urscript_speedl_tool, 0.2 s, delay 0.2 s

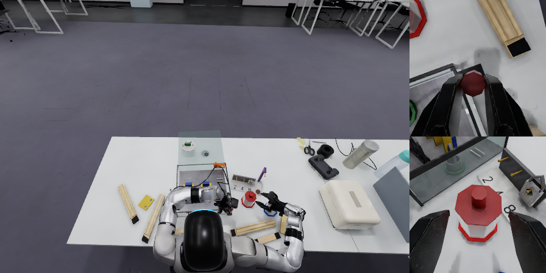R 296 906 361, -65 51 57, 66 0 75, 50. L 140 926 307, 47 87 -17, -28 -3 -96, 17. Camera 1027, 1 76 65, 100 -2 0

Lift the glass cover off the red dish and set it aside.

speedl(in_tool([0.000, 0.000, 0.000, 0.00, 0.00, 0.00]), a=5) # right
rq_move(104) # right
speedl(in_tool([0.000, 0.003, -0.001, 0.00, 0.00, 0.00]), a=5) # left
rq_move(255) # left
